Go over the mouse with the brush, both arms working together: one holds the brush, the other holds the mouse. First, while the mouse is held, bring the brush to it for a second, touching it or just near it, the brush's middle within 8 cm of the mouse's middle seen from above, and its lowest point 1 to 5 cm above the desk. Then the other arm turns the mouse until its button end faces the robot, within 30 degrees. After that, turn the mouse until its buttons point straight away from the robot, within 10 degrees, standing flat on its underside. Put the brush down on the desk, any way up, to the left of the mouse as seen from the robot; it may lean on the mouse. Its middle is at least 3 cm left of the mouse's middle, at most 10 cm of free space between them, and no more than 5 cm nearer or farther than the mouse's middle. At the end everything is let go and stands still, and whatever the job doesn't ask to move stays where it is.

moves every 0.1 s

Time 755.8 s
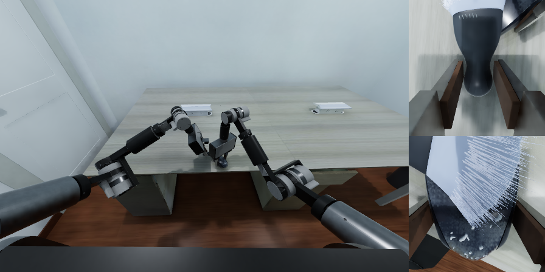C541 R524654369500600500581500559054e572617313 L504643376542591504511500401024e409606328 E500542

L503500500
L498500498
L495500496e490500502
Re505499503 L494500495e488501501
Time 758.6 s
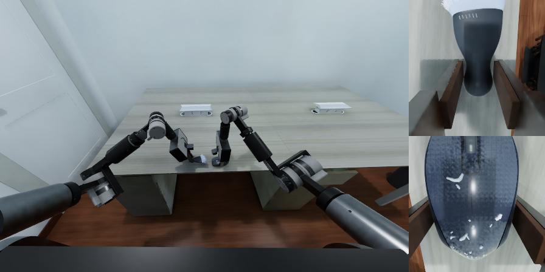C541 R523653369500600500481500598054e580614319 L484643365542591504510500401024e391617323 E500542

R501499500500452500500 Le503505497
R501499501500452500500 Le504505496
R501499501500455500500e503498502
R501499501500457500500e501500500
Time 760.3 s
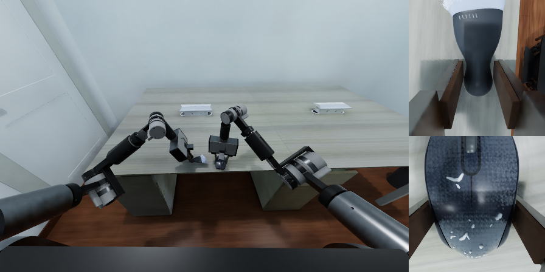C541 R524653369500600501403500522054e583613321 L484643365542591504511500401024e393618323 E500542

R499499500500521500500
R499500500500528500500e486506491
R499500500500532500500e485507489
R499500498499537501500
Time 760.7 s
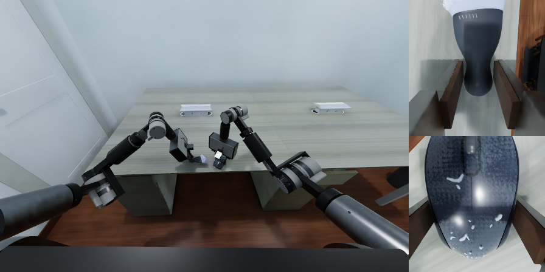C541 R524653369500600501423500564054e578615317 L484643365542591504511500401024e393618323 E500542

R500499499499541501500
R499499499500544500500
R499500499500547500500
R499500499500547500500
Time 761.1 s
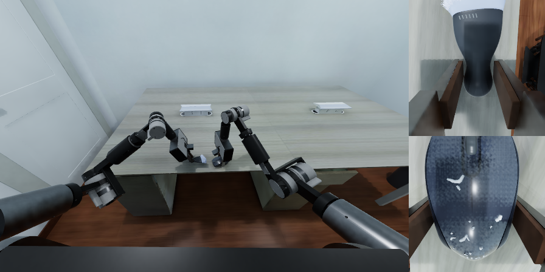C541 R524653369501600500483500599054e573617314 L484643365542591504511500401024e393618323 E500542

R499499499500548500500
R499499499500549500500
R499500499500548500500
R499500499500546501500
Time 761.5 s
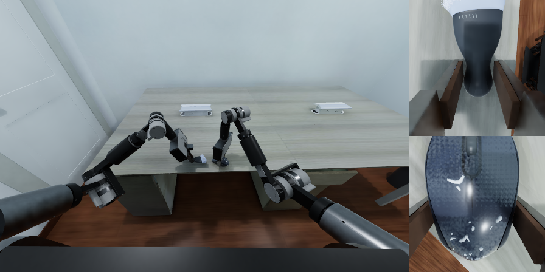C541 R524653369501600500556500583054e568618310 L484643365542591504511500401024e393618323 E500542

R499500499500545501500
R499500500500541500500e495499497 L500501500
R499499500500537500500e498499500 L500502499
R500499500500533500500 L500507499500500499500
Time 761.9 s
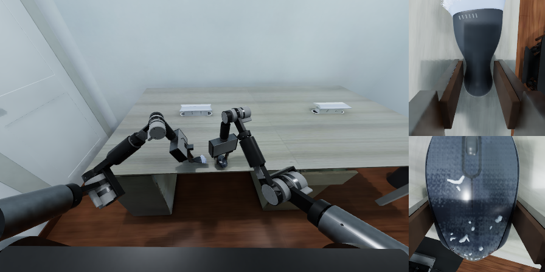C541 R524653369501600500594500534054e565618308 L484644365542591504511500401024e392619322 E500542

R499500499500528500500 L500512500
R499500500500521500500 L499515500
R500500500500515500500e504500502 L499516500
R500501500500508500500e508501504 L500512499e503510493
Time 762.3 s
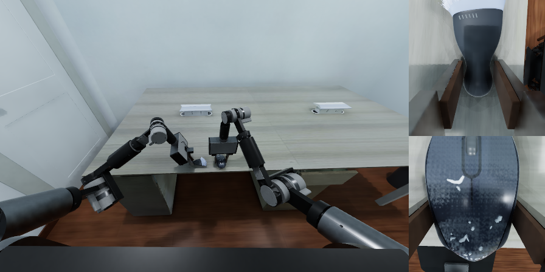C541 R523653369500600500600500506054e564618307 L484650365542590504510500401024e391622320 E500542

R501502501500503500500 L500508499e504508494
L500505499
R500501499 L500503500
hold
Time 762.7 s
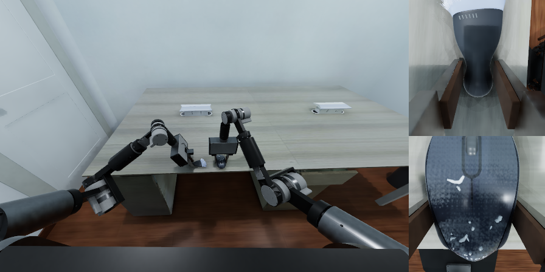C541 R524654369500600500600500504054e565618308 L484652365542590504511500401024e392624319 E500542

Re505500503
Re505499504
hold
hold
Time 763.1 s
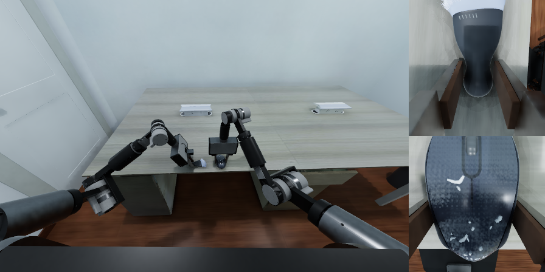C541 R523654369500600500600500504054e566618309 L484652365542590504511500401024e392624319 E500542

hold
R501500500500500500520 L500500500500500500528
R501500500500500500520 L500500500500500500528
R500500500500500500508 L500500500500500500511
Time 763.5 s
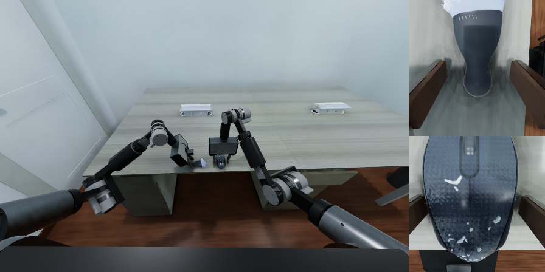C541 R524654369500600500600500504074e566618309 L484652365542590504511500401051e392624319 E500542

hold
R500494500 L500494500
R500489500 L500489500
R500480501e505490510 L500480501
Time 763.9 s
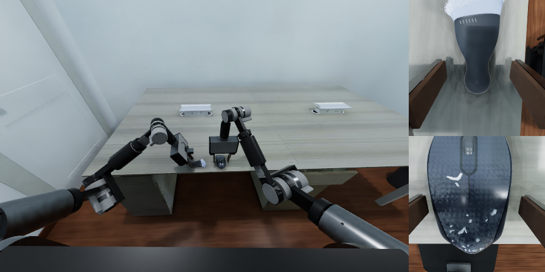C541 R524651369500600499600500504074e566617310 L484649364542591504510500401051e393622320 E500542

R500474501e505486513 L500474501
R501471502504500500500 L500470501
R500469501508500500500 L500468500
R499473501510500500500 L501472500
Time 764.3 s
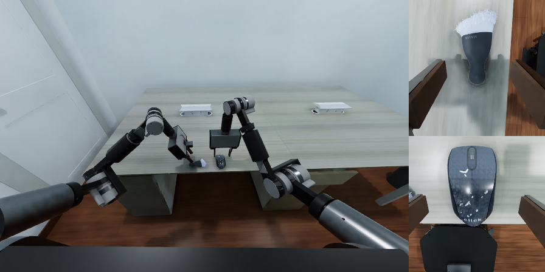C541 R524638369500600507600500504074e567614312 L484637364542591504510500401051e394617324 E500542

R499477502510500501500 L501477501
R500487501507500501500 L501486501
R500495500505500500500 L500493500
Re506501503 L500497500
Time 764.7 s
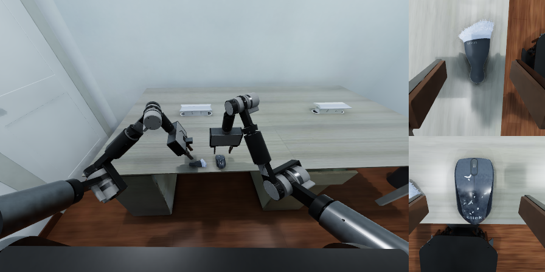C541 R523633369499599517600500504074e567615312 L484632365542591504510500401051e395614325 E500542

Re506499504
hold
hold
hold
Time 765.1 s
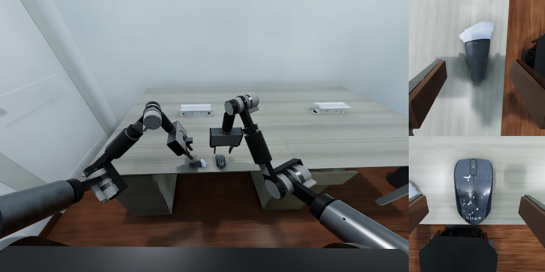C541 R524633369500598517600500504074e569615313 L484631365542590504510500401051e395613325 E500542

hold
hold
hold
hold
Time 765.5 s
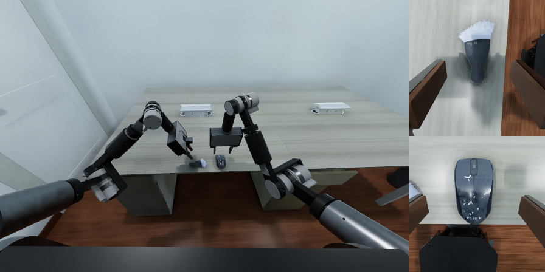C541 R524633369499598517600500504074e569615313 L484631365542590504510500401051e395613325 E500542

hold
hold
hold
hold
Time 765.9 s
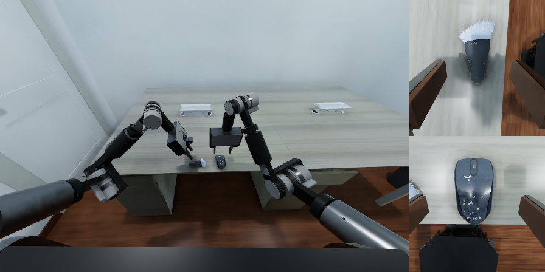C541 R524633369499598517600500504074e569615313 L484631365542590504510500401051e395613325 E500542

hold
hold
hold
hold
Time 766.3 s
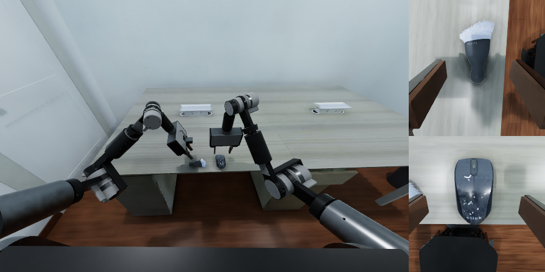C541 R524633369499598517600500504074e569615313 L484631365542590504510500401051e395613325 E500542

done
